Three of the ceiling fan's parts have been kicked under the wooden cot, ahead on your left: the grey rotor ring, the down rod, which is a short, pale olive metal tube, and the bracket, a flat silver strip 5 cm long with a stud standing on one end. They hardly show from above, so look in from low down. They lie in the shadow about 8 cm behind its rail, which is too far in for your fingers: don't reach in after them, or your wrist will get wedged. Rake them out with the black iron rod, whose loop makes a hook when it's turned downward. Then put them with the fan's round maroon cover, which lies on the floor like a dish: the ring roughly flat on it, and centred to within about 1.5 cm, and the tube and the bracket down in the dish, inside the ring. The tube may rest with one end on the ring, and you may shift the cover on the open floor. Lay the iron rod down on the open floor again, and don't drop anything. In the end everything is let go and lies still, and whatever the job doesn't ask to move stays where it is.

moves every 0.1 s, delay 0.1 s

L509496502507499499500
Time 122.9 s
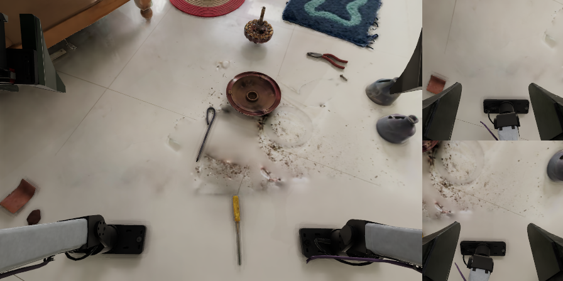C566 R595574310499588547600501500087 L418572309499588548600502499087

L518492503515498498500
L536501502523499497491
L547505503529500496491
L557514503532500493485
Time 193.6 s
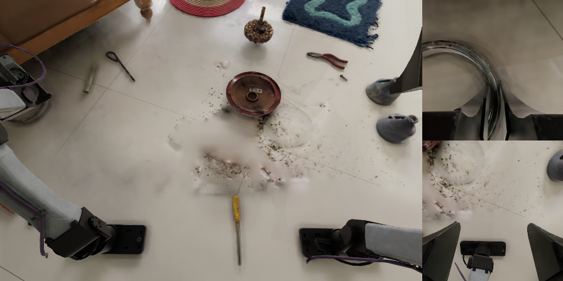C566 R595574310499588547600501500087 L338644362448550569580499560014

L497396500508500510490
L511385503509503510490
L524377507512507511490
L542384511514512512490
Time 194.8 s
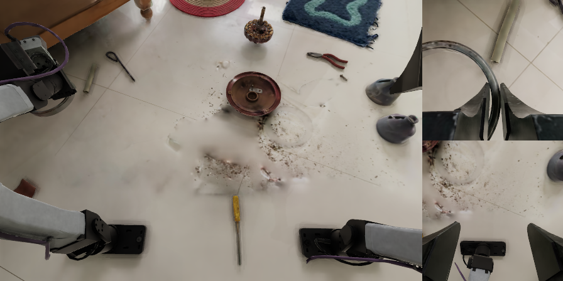C566 R595574310499588547600501500087 L386623354472554579594500533014

L585432512521519506490
L586436510520518503490
L587439508519517501490
L586441507519517500490
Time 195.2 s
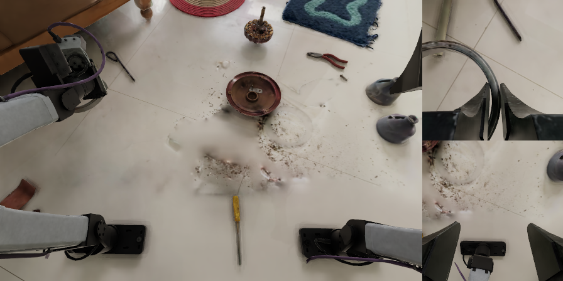C566 R595574310499588547600501500087 L414621353490553584599500511014

L587444505518517499490
L588446508516516498490
L590446512515516497490
L592446511515516497490
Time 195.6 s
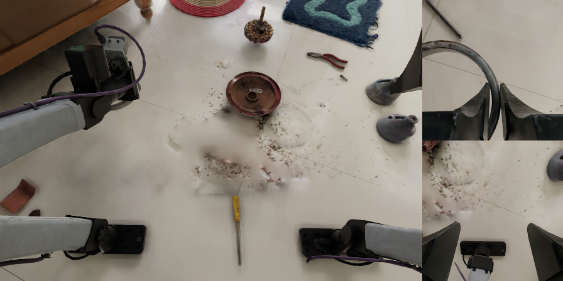C566 R595574310499588547600501500087 L443620350508552585600500490014

L592446512515517496490
L593448510514517495490
L594450508513517494490
L596449506513517494490
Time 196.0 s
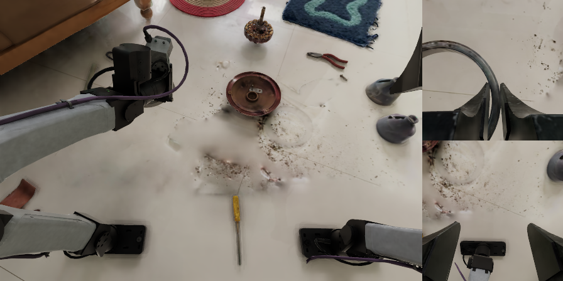C566 R595574310499588547600501500087 L471619349526552582595501470014

L597448504513518493490
L599447502512519492490
L601448499511521492490
L601448497511522492490
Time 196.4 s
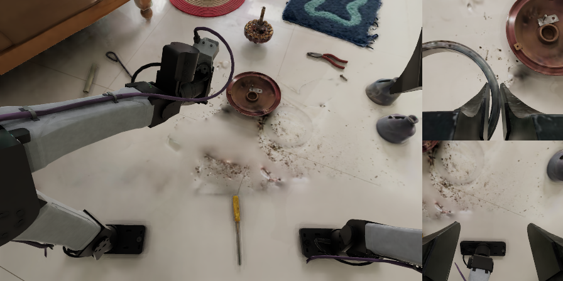C566 R595574310499588547600501500087 L500618347541552575587501451014

L603448494511524493490
L602447492511525492490
L602446492511525491490
L597452492511523490490
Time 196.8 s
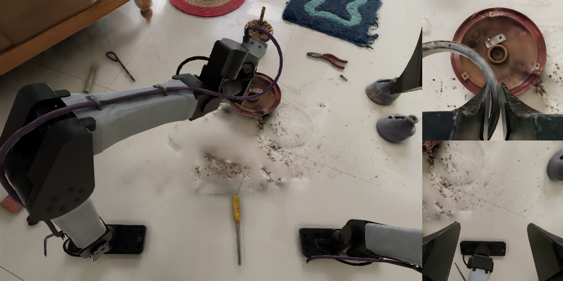C566 R595574310499588547600501500087 L528618346555551566576501435014

L593459491511522489490
L564471513513511488490
L539478534515502488490
L520486531513499490490
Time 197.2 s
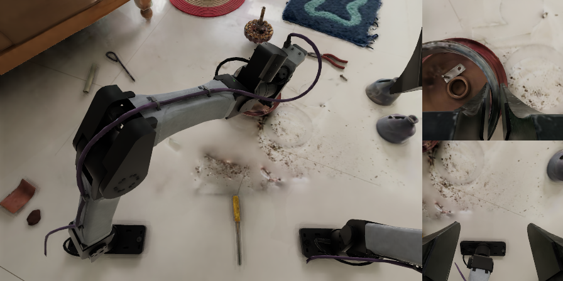C566 R595574310499588547600501500087 L550623345565550557566500424014

L512485527513498490490
L512469519514499489490
L517459515515501487490
L519456513514502488490
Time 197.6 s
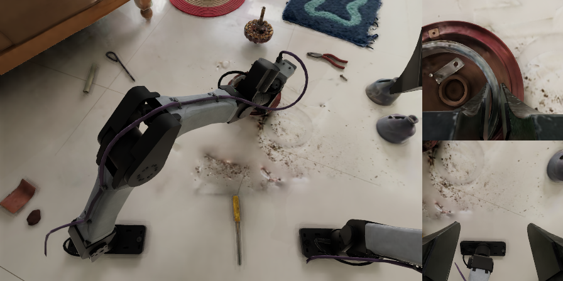C566 R595574310499588547600501500087 L549636349563553558567501426014

L518462511512502489490
L516464509511502490490
L516465508511502491490
L510486501504502495490
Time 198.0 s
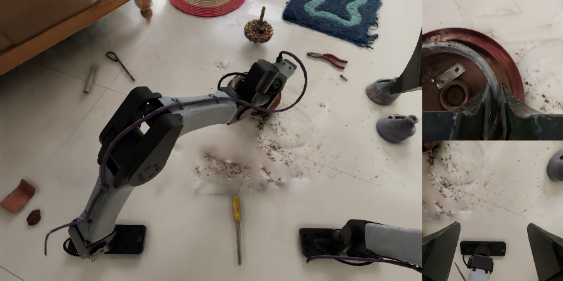C566 R595574310499588547600501500087 L550636350564549559567501426014

L504506494497502500490
L505504494497501499490
L506501494498501499490
L506501494
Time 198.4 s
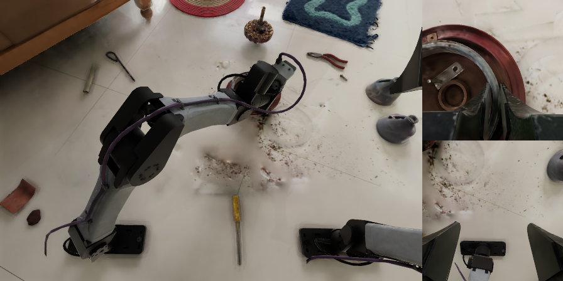C566 R595574310499588547600501500087 L549637350564550559567502426014

L506501494
L505501494
L506501494
L505501495
L505501494
L505501495
L505501495
L505501494
L505501494
L505501495
L511498490496503497490
L518495485495504496490
L520496480492505496490
L520497478490505497490
L527485483497505495490
L533472488504504493490
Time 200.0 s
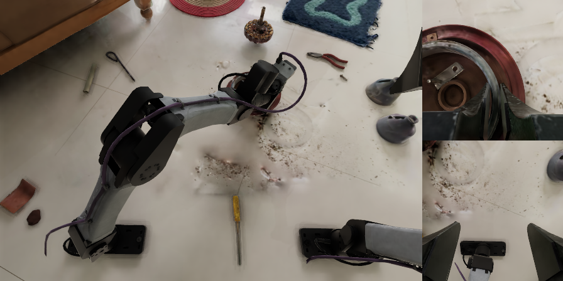C566 R595574310499588547600501500087 L550637350563551558567501426014

L519487491502503496490
L503502496499501498490
L500501498499501498514
L501501497499501498506
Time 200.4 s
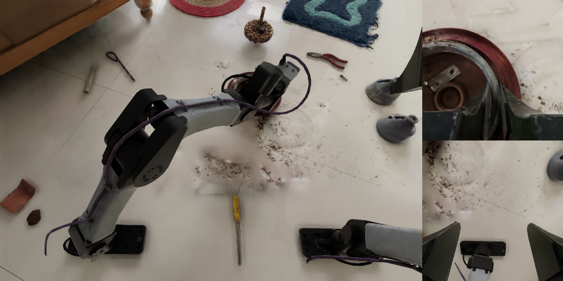C566 R595574310499588547600501500087 L551637349563550559567502426014

L503501494498502499505
L505500492497503500500
L504500492497502500500
L504500492497502500500
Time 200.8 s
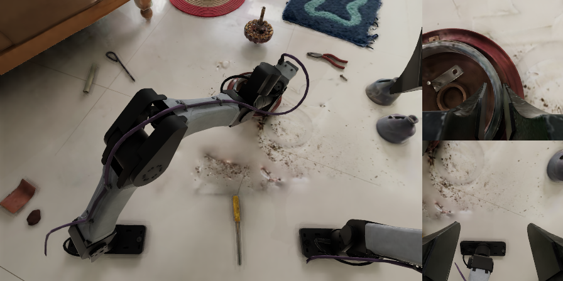C566 R595574310499588547600501500087 L551637350563549560568502427020

L504500492497502500500
L504501492497503500500
L504501492497503500500
L504500492497503500500
L504500492497503500500
L504501492497503500500
L504500492497502500500
L504500492497503500500
L504500492497502500500
L504501492497503500500
L504501492497503500500
L504500492497502500500
L504501492497503500500
L504500492497503500500
L506482487496505499500
L507463482495507498500
L503445484495506498500
L498426486497506497500
L485422490498503495507
L472423495500500494507
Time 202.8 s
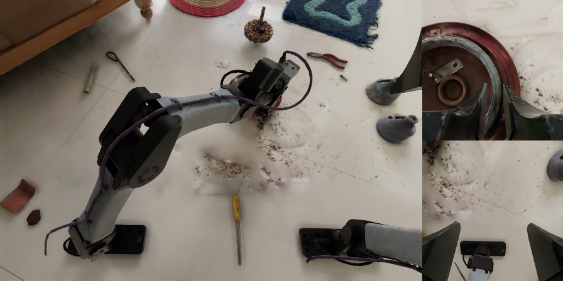C566 R595574310499588547600501500087 L549634347562555556567501425021

L451434504502496492506
L434450510503493492500
L425466511502492494500
L426467513503492493500
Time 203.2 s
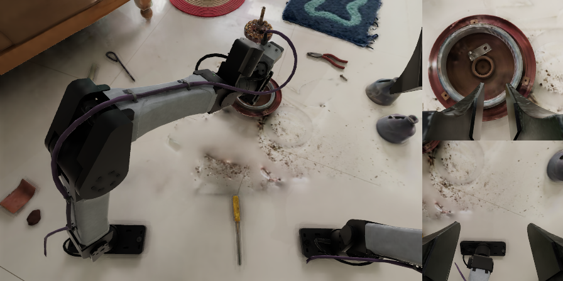C566 R595574310499588547600501500087 L531624348558555560572499431027

L430464512504493493500
L432461511505493493500
L432462510506494493500
L430465509505494495500
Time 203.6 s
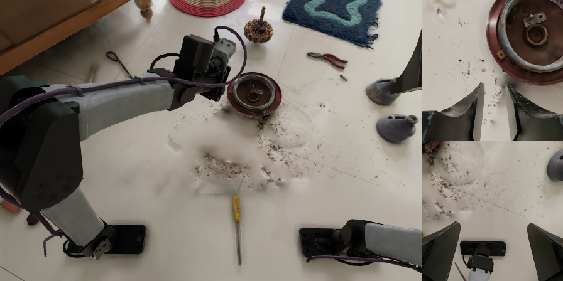C566 R595574310499588547600501500087 L503625352548559565582497442028

L429471507503494496505
L429475505501495497505
L428479503501495498500
L429480502500495499500
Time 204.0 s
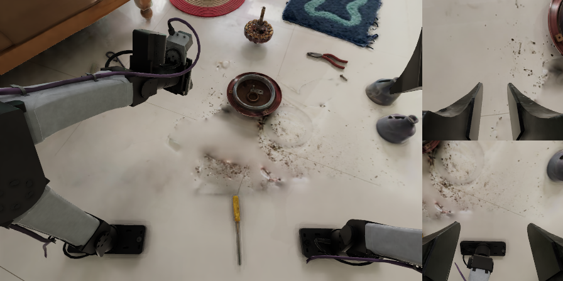C566 R595574310499588547600501500087 L476623356538559571589496455032

L430476504502495499500
L431470508503496498500
L431477510502496498500
L430485512500496499500
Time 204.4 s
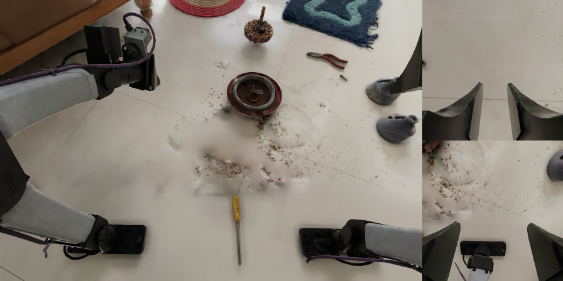C566 R595574310499588547600501500087 L448623360528562574595496468032

L431483514501495499505
L431486514500495499505
L431491511499495499500
L430490510499495499500
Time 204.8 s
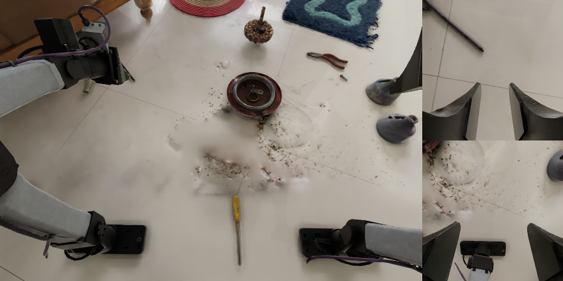C566 R595574310499588547600501500087 L421622364517563576598496482036

L431489511499495499500
L431488511499495499500
L438488513500496499500
L445490513501496499500
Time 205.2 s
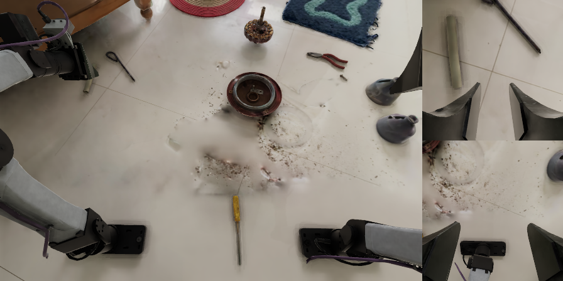C566 R595574310499588547600501500087 L394623368506565576600497495036

L462495518502498499500
L474498524504499500500
L503501530505504497500
L525501535506507494500
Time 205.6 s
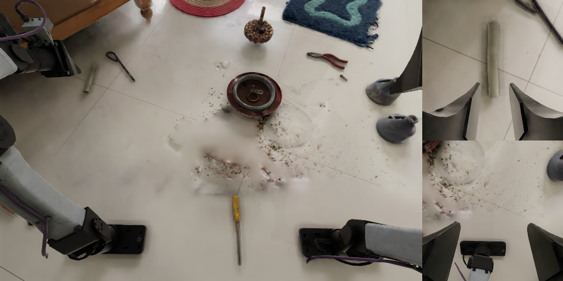C566 R595574310499588547600501500087 L378626373500565576600497503036

L510491529507504499500
L491480524508501505500
L488486512506500505500
L492497504503500503500
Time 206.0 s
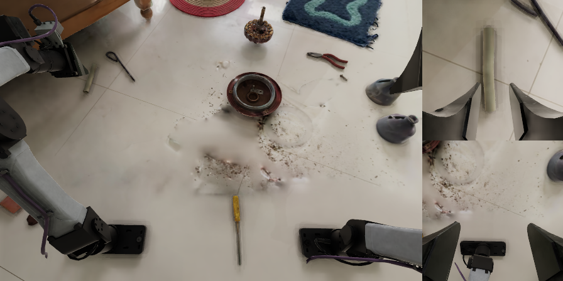C566 R595574310499588547600501500087 L380631378501565576600496501036

L494501500
L497502500
L497499501
L497496503502500502500
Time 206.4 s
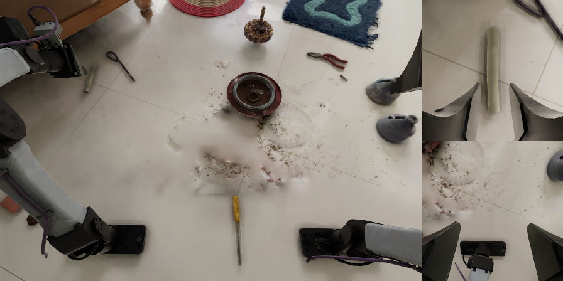C566 R595574310499588547600501500087 L379632377500565576600497502036

L497495503503500502500
L497495503503501502500
L498494503
L498492503503501501500
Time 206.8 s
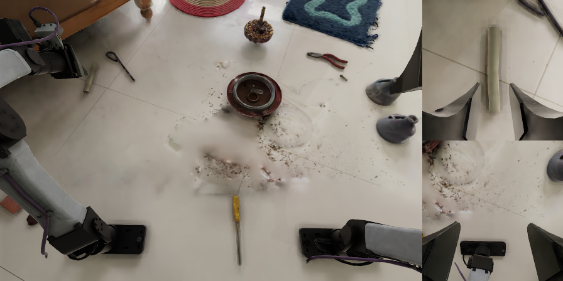C566 R595574310499588547600501500087 L378632377500565576600498502036

L498492503
L498492503
L498492503
L498492503
L498492503
L497487511505501502500
L496482519508501503500
L506492527507501501500
L516503534506500499500
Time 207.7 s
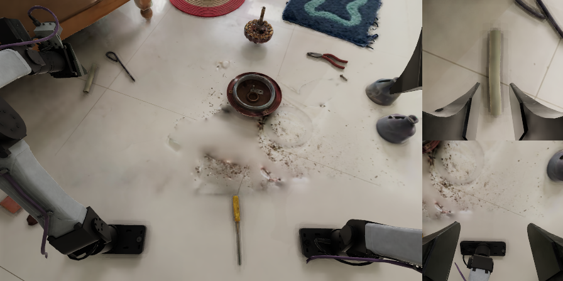C566 R595574310499588547600501500087 L378632379499564577600499502036

L508518522503500499500
L499528508500499501500
L494522501
L495518499500499501500
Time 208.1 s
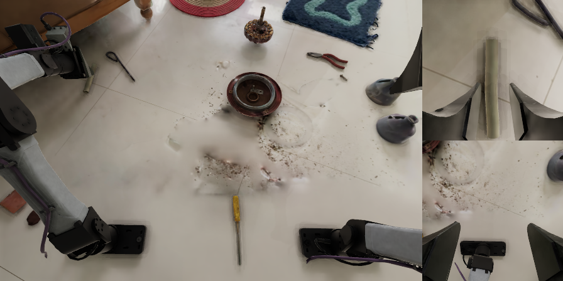C566 R595574310499588547600501500087 L379639383500563577600498502036

L496513500
L497510501
L499507501
L499506501
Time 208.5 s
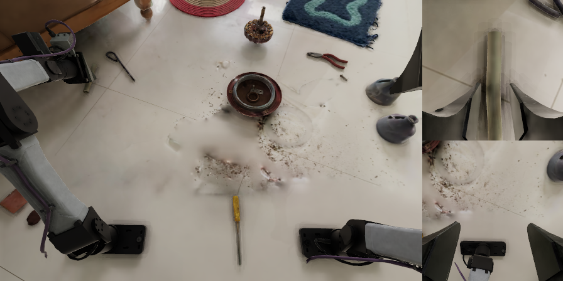C566 R595574310499588547600501500087 L378644382499564577600498503036

L499503501500500500464
L499503501500500500464
L499502500500500500481
L499502501500500500483
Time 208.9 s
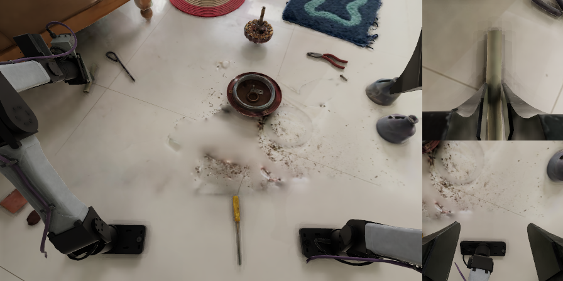C566 R595574310499588547600501500087 L378644382499563577600498503018

L499502501500500500483
L499502501500500500483
L498499503501500501490
L498496505503500501490
L498496505
L498496505
L498496504
L498497503
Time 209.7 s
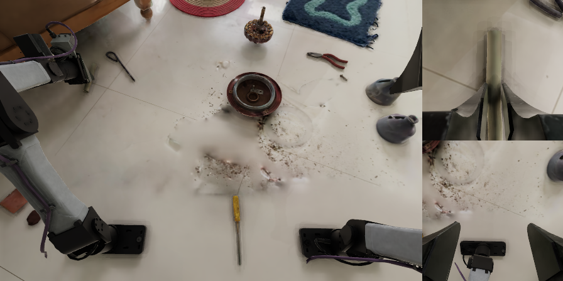C566 R595574310499588547600501500087 L378644383499563578600499503018

L499497503
L499497503
L499497503
L499497503
L499497503
L499497503
L499497502
L499498502
